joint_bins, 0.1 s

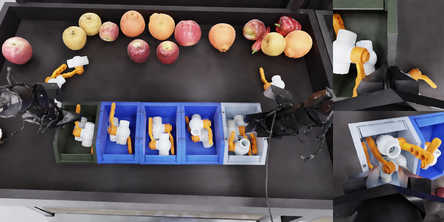R joints -9 109 -53 41 41 -34, 336 -253 103, 16 39 -91, 8 91 40, 36. L joints 2 117 -61 0 33 3, 370 310 71, 15 -1 -99, 0 100 -1, 2. Camera -3 1 845, 48 0 -88, 0 -100 1

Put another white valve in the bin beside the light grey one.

125 125 125 122 135 132 105 128 128 128 128 128 128 0
